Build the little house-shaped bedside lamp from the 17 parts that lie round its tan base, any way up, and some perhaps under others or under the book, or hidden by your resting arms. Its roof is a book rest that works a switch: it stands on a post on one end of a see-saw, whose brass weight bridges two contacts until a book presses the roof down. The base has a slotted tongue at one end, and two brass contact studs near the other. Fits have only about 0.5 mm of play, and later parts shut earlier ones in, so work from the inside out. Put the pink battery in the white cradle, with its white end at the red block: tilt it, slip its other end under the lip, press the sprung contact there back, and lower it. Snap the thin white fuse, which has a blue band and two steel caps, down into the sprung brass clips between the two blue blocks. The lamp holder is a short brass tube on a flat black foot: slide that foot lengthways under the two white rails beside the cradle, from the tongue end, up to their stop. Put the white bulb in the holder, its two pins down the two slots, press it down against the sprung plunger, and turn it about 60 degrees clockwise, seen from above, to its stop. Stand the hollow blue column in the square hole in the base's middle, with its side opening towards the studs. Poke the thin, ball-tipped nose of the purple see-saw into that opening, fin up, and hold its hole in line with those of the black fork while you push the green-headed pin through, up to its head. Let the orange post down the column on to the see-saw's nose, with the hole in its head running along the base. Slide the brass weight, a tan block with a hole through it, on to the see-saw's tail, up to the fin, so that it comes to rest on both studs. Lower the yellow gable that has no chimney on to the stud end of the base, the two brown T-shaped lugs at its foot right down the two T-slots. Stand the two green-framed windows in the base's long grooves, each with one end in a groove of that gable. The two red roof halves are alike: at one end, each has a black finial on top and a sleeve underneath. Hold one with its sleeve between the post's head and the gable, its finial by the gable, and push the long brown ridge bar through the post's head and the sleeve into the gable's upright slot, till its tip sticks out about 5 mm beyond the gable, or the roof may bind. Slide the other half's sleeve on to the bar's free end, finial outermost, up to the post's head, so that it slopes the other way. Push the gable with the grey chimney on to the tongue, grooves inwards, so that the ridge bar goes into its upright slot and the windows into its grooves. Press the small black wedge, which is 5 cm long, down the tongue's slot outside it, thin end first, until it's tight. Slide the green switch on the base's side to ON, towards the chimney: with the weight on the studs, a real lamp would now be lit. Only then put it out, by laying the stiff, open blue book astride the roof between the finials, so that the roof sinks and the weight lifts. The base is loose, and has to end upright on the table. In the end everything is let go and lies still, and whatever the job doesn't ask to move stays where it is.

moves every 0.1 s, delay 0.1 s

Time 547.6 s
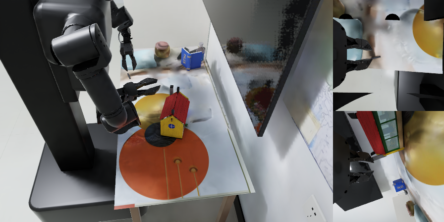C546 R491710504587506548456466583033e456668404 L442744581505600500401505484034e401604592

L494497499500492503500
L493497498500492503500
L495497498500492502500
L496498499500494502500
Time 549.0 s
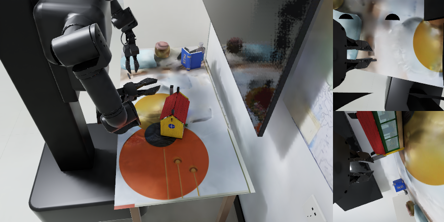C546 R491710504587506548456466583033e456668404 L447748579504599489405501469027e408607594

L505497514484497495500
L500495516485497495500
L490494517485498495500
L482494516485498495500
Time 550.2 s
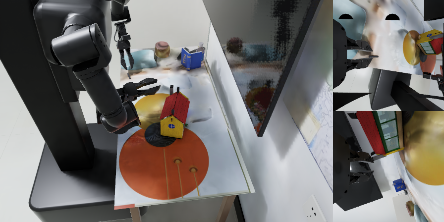C546 R491710504587506548456466583033e456668404 L440745584520585451407501462027e432627590

L489502500498500500500
L491501501
L493501501
hold
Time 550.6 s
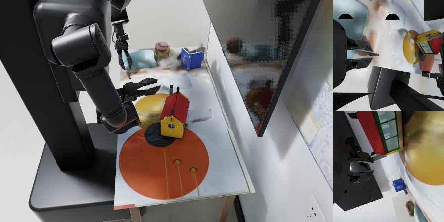C546 R491710504587506548456466583033e456668404 L437746584521583449408500462027e430632589

hold
hold
hold
L501505496
L502509494
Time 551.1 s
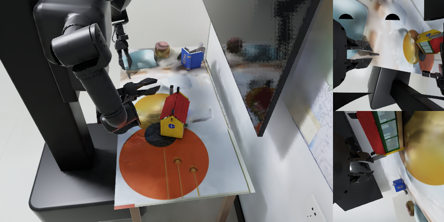C546 R491710504587506548456466583033e456668404 L437746584521583449407500462027e429633588

L503510494
L501508496
L501507497
L501506498
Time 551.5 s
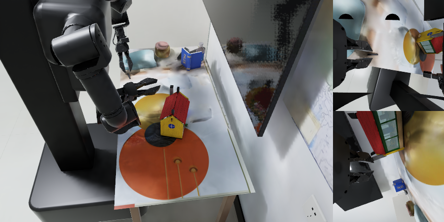C546 R491710504587506548456466583033e456668404 L438749581521583449407500462027e430635587

L500505498
L500504498
L500504498
L501505498
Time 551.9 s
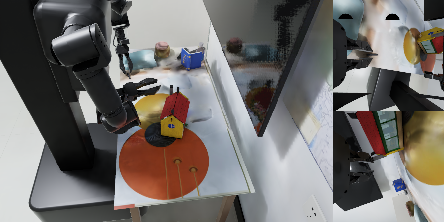C546 R491710504587506548456466583033e456668404 L438751580521583449407500462027e430636586

L501503500
hold
L499500501500501500473
L499500501500501500473
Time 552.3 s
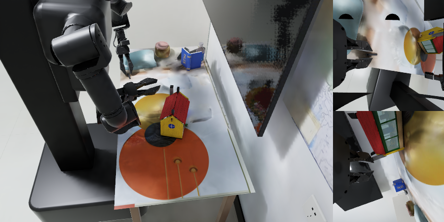C546 R491710504587506548456466583033e456668404 L438752580521583449407500462023e430637586

L499501500500500500482
L500500500500500500494
L500500500500500500494
L500500500500500500494
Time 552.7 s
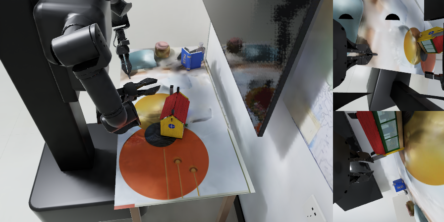C546 R491710504587506548456466583033e456668404 L438752580521583449407500463007e430637586

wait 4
L500497500
L499492500
L501485502
L502480502
L505477501
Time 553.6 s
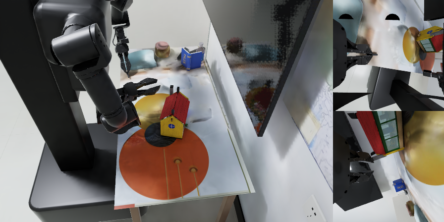C546 R491710504587506548456466583033e456668404 L437748580520583448407499464007e431632588

L506475500
L512480494500504493494
L520486488501510487494
L524491486501512485494
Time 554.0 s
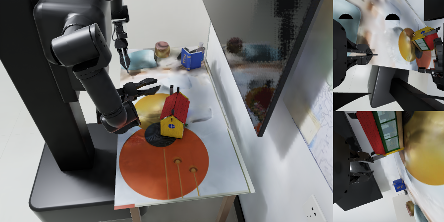C546 R491710504587506548456466583033e456668404 L438740578521583448405504469007e431619593

L526492486501511484494
L523495486501512485494
L522495486501512485494
L522495486501512486494
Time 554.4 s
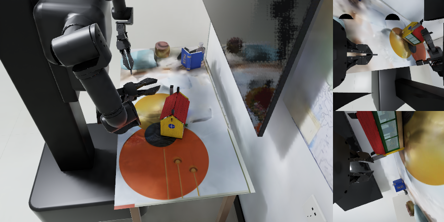C546 R491710504587506548456466583033e456668404 L445738572527579445404525488007e430616594

L521495486501512486494
L522496485500513485494
L521496485500512485494
L520496485501513485494e498498501
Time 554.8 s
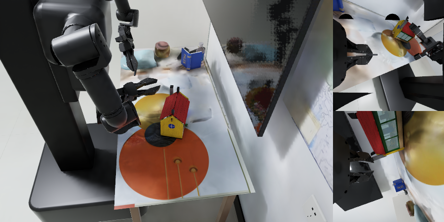C546 R491710504587506548456466583033e456668404 L452736567531574440410544507007e430614595

L520495485501513485494
L520496485501512486494
L518497485501512486494
L519496485500512485494
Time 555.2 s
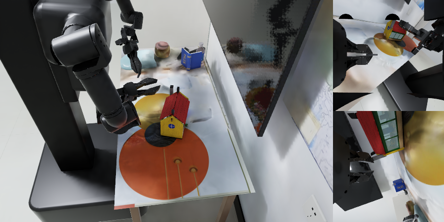C546 R491710504587506548456466583033e456668404 L459735561534568435424560524007e430613595

L518496484500513486494
L519496484501513486494
L519496484501513485494
L518496484501513486494
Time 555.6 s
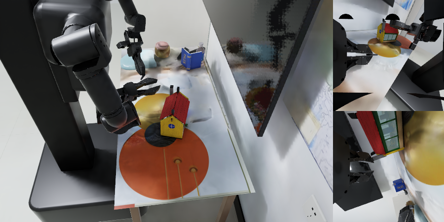C546 R491710504587506548456466583033e456668404 L466735556534563430444573538007e432613595

L518497484500513486494
L519496484500513485494
L517497484501513486494
L517497484501513486494
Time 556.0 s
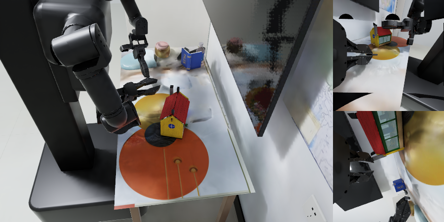C546 R491710504587506548456466583033e456668404 L473734549531557424472582549007e436614594

L518497484501513486494
L517497484500513486494
L517496484500513486494
L516498485501513486494
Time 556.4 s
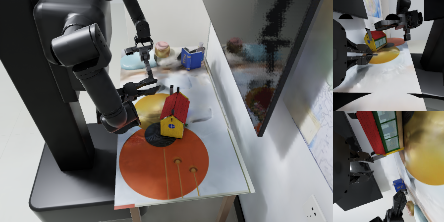C546 R491710504587506548456466583033e456668404 L480733543527552419499584554007e440615593

L515498485501513486494
L515498484501514487494
L515498484501514487494
L516498485501513486494
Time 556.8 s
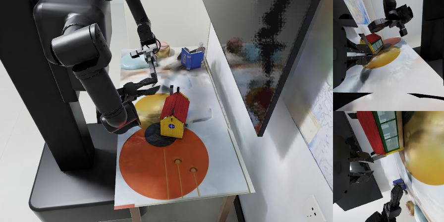C546 R491710504587506548456466583033e456668404 L485732538521549416523581553007e444617592

L516499487501513486494
L515499486501513487494
L516499486501513486494
L515499486501513486494
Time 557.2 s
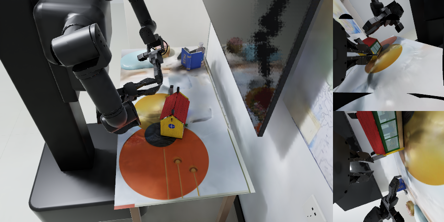C546 R491710504587506548456466583033e456668404 L492732532514547413549573548007e449619590

L514500487501513487494
L515500487501513487494
L515500487501513486494
L515500487501513486494
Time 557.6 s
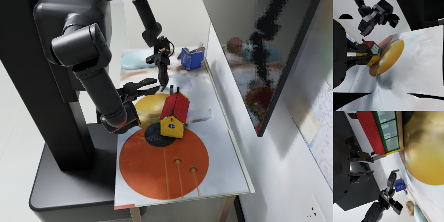C546 R491710504587506548456466583033e456668404 L498732526507547412571560537007e455621587

L515500487501513487494
L516500487501513486494
L516501487501513486494
L515502487502513486494
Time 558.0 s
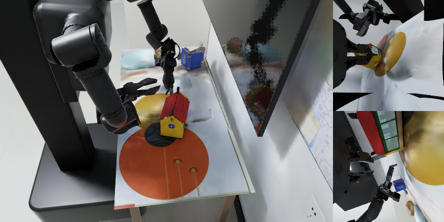C546 R491710504587506548456466583033e456668404 L504732520499547412587543522007e461624582

L516501487502513486494
L516501488501513487494
L516502488501513487494
L514503489502512487494
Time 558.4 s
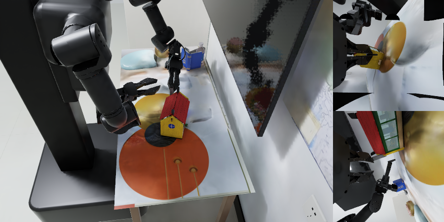C546 R491710504587506548456466583033e456668404 L511732514491550414598522502007e468628577

L513502490501510489494
L510501492501508491494
L507503495501507493494
L506503496501505495494
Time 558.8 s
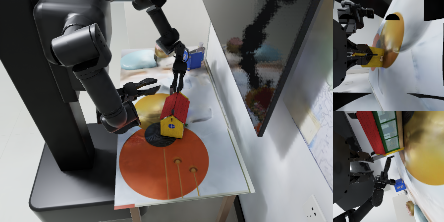C546 R491710504587506548456466583033e456668404 L515733510488553416599509491007e472630572

L505504496501504496494
L505503496500504496494
L505503497500505495494
L504504497501505495494
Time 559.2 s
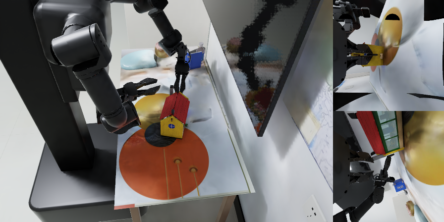C546 R491710504587506548456466583033e456668404 L518734508486554417599503485007e473633569

L502503499501502498494
hold
hold
hold
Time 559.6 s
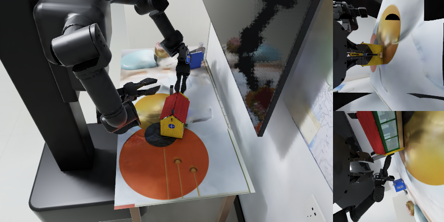C546 R491710504587506548456466583033e456668404 L519735508485555418598500482007e474634567

L499503497
L499505493500501500494
L499505491
L499504492
L500503494
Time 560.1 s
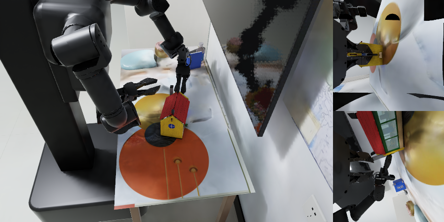C546 R491710504587506548456466583033e456668404 L518737505484555418598500481007e475635565

L499504495
L499505496
L499506496
L499505496
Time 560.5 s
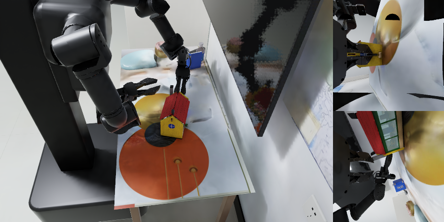C546 R491710504587506548456466583033e456668404 L518738503484555418598500481007e475636564

L500502498
hold
hold
hold
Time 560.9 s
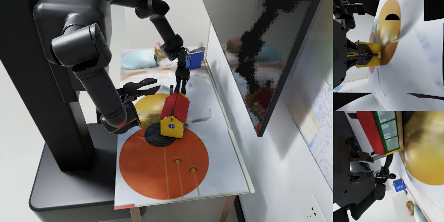C546 R491710504587506548456466583033e456668404 L518739503484555418598500481007e475638563

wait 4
L500501498498501500494
L500501497
L500503498
hold
hold
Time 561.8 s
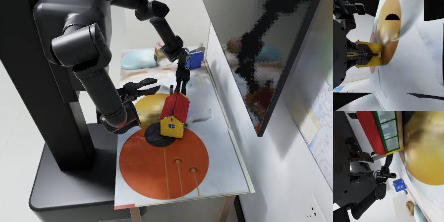C546 R491710504587506548456466583033e456668404 L518739502484554417598500480007e475639561

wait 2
L500501500
L500502500
L500502500
L500503500
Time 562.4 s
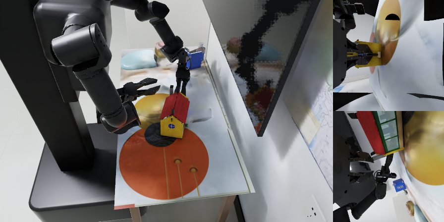C546 R491710504587506548456466583033e456668404 L518740502484554417598500480007e475640561

L500503500
L499503500
L499504500
L499505500
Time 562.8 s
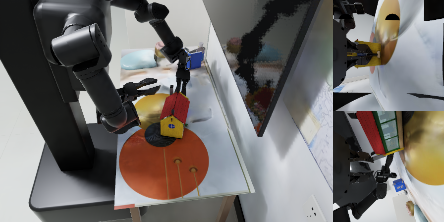C546 R491710504587506548456466583033e456668404 L518740502484554417598499480007e475641560

L499504500
L499504501
L498504501
L498504501
L499504501
L498504501
L498504501
L498504501
L498504501
L498504501
L498504501
L498504501
L498504501
L498503502
L498501502
L497501502
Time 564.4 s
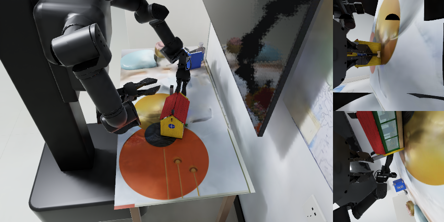C546 R491710504587506548456466583033e456668404 L519740501484553417598499480007e475642559

L497501502
L497502502
L498502502
L498503502
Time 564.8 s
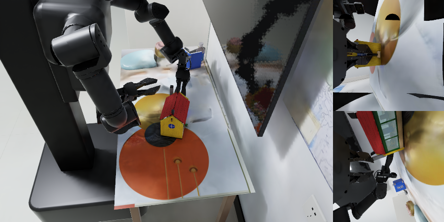C546 R491710504587506548456466583033e456668404 L518740501484553417598499480007e475641560

L498504502
L498503502
L498503502
L498503502
L498503502
L498503502
L498503502
L498503502
L498503502
L498503502
L498503502
L498503502
L498503502
L498503502
L498503502
L498502503
L498502503
L498502503
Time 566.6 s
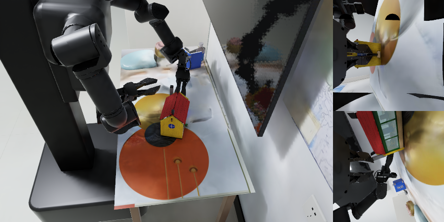C546 R491710504587506548456466583033e456668404 L518740501484553417598499480007e475641560

L498503503
L497504503
L498504503
L498505503
L498505503
L498505503
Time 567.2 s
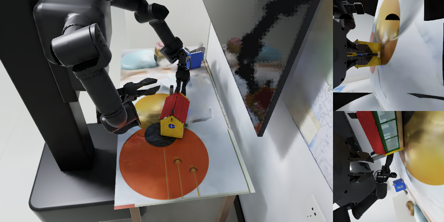C546 R491710504587506548456466583033e456668404 L518740501484553417598499480007e475642560

L498505503
L498505502
L498505502
L498505503
L498505503
L498505502
L498505502
L498505503
L498505503
L498505502
L498505502
L497505503
L497505503
L497505503
L497505503
L497505503
L496505504
L496505504
L496505503
L497505503
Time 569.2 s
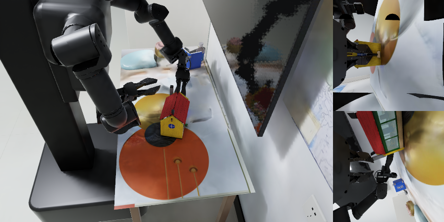C546 R491710504587506548456466583033e456668404 L518740501484553417598498480007e474642560

L497505504
L497505504
L497505504
L496505503
L496505503
L497505504
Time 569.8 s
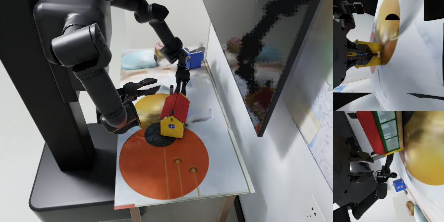C546 R491710504587506548456466583033e456668404 L518740501484553417598498480007e474642560

L497505504
L497505504
L496505503
L496505503
L497504503
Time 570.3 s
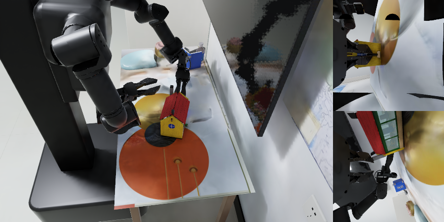C546 R491710504587506548456466583033e456668404 L518740501484553417598498480007e474642560

L497504503
L496504503
L496503503
L496503503
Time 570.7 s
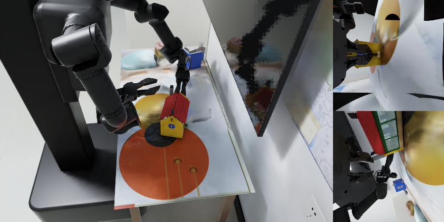C546 R491710504587506548456466583033e456668404 L518740501484553417598498481007e474641560

L496502503
L497503503
L498501502
L498501502
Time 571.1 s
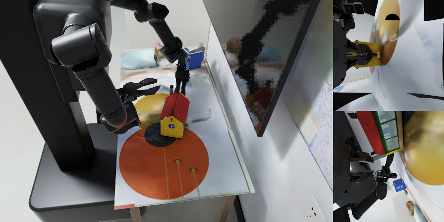C546 R491710504587506548456466583033e456668404 L518741502484554417598499481007e474641560

L498501501
L498501501
L498501501
L498501501
L498501501
L498501501
L498501501
L498501500
L498501500
hold
L499502500
L499503500
L499505500
L500505501
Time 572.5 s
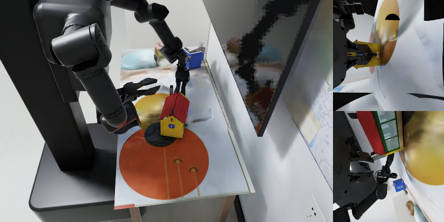C546 R491710504587506548456466583033e456668404 L518741502484554417598499480007e474642559

L500505501
L500505501
L500505501
L500505501
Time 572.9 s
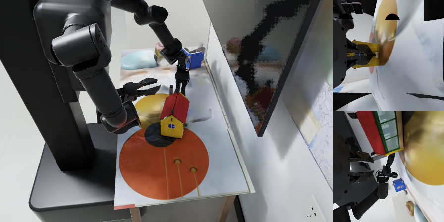C546 R491710504587506548456466583033e456668404 L518743502484554417598499480007e474644558

L500505501
L500505501
L500504501
L500502501
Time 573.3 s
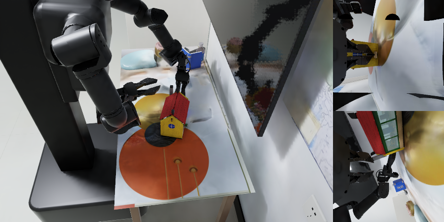C546 R491710504587506548456466583033e456668404 L517744501484554417598499480007e473646556

hold
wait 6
L500502501
L501503501
L501504501
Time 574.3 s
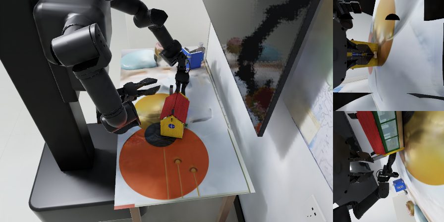C546 R491710504587506548456466583033e456668404 L517745501483554417598499480007e473647555

L500504501
L500505501
L500505502
L500506502
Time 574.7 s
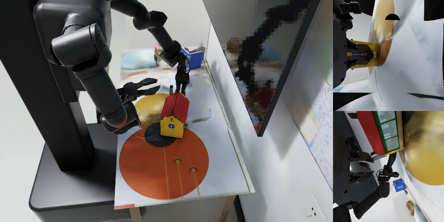C546 R491710504587506548456466583033e456668404 L517745501483553417598499479007e473648553

L500507502
L500507502
L500507502
L500506502
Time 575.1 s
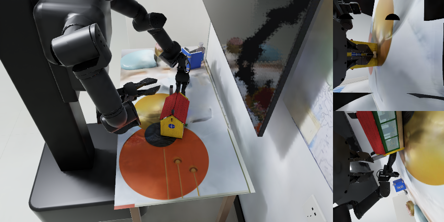C546 R491710504587506548456466583033e456668404 L517745501483553417598498479007e472650552

L500506502
L499506503
L499505503
L500505502
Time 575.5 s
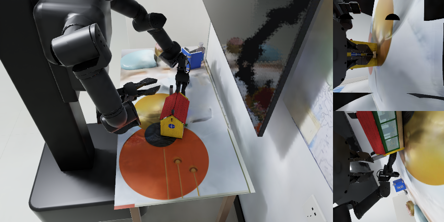C546 R491710504587506548456466583033e456668404 L517745501483553417598498479007e472650552

L500505502
L500505503
L500505503
L500505502
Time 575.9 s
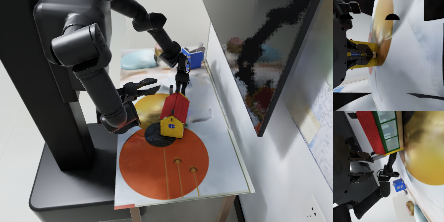C546 R491710504587506548456466583033e456668404 L517745501483553417598499479007e472650552

L499505503
L500505503
L500505503
L500505503
L499505503
L499505503
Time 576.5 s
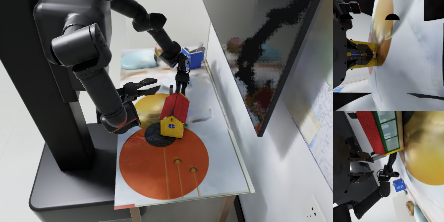C546 R491710504587506548456466583033e457668403 L517745501483553417598499479007e472650552

R512491501500501502467 L500504502501499501514
R524483502500502504467 L500503502
R532477502501502505477 L500501501
R521485501501501503495 L503496497499499499494
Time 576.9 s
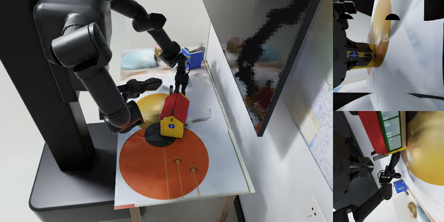C546 R496706505588511547459465584003e461667402 L516747503483554418598501480017e472650552

R522488497502503506500e508496488 L505495496499500499504
R528490493501505513500e511494483 L504496497
R524489493502505511500 L504497496
R522490492503505511500 L505497496
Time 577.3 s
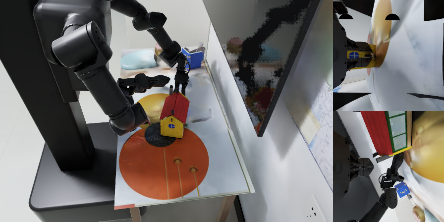C546 R507700503588522542469458585000e467664396 L516747503482555418598501479021e472649553

R523496488502506515500 L504497495
R525495486502507516500 L504494498
R523496487503506516500 L505492502
R521498486503506517500 L508488509
